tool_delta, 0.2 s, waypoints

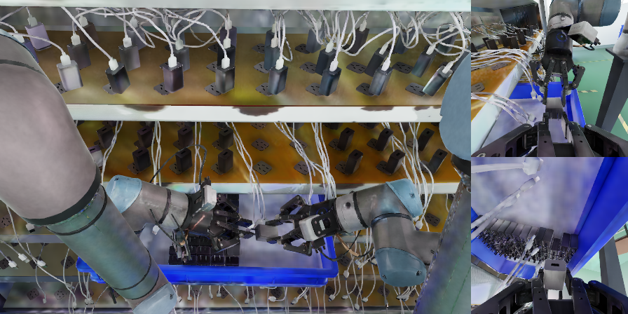R 92 716 477, -80 59 14, 2 25 -97, 35. L 30 697 472, 81 57 14, 6 15 -99, 24. Camera 661, 1 70 71, 100 -1 0

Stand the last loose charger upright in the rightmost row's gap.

R500500500500500500465 L500500506500500499499
